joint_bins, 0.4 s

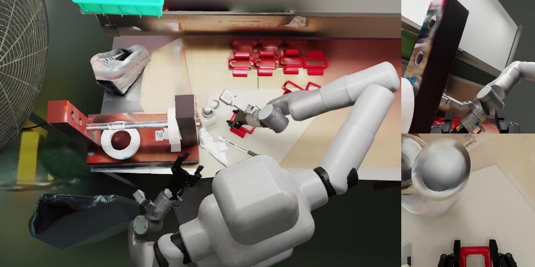R joints -84 125 47 -130 105 15 -38, 336 -135 18, 42 28 -87, 57 -82 0, 39. L joints 52 32 -4 -130 -56 -13 -57, 211 86 232, 43 -81 40, -89 -30 36, 59. Camera 49 130 1379, 20 -9 -98, -41 -91 0

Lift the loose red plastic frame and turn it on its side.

135 117 127 125 122 132 142 120 127 127 130 127 128 128 129 213
